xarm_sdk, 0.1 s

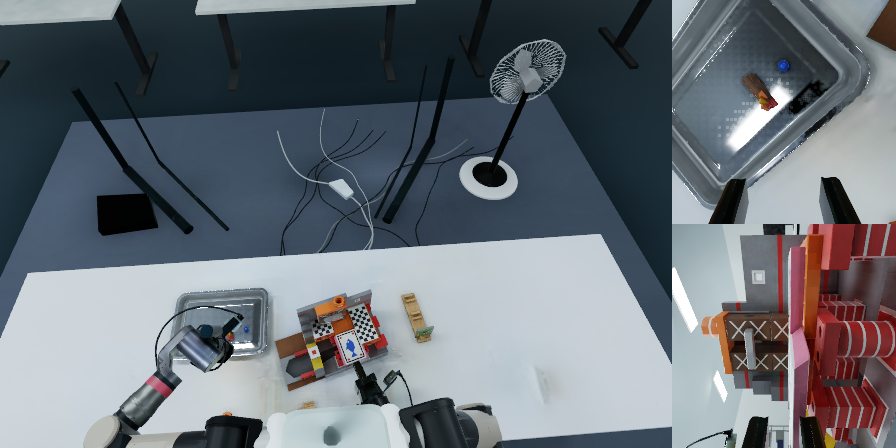R 254 -89 114, 95 33 0, 0 0 -100, 18. L 346 344 169, 35 0 -94, -66 -71 -25, 46. Camera -96 -14 1426, 57 -3 -82, -8 -100 -2
right.set_servo_cartesian([254.5, -89.5, 114.5, -89.9, 0.0, -71.0])
right.set_gripper_position(323)
left.set_servo_cartesian([345.9, 344.2, 168.7, -165.2, -14.1, -46.7])
left.set_gripper_position(808)

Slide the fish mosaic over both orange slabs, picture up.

right.set_servo_cartesian([251.7, -84.7, 121.2, -90.1, 0.1, -71.0])
right.set_gripper_position(304)
left.set_servo_cartesian([345.8, 344.3, 168.8, -165.2, -14.1, -46.7])
left.set_gripper_position(817)
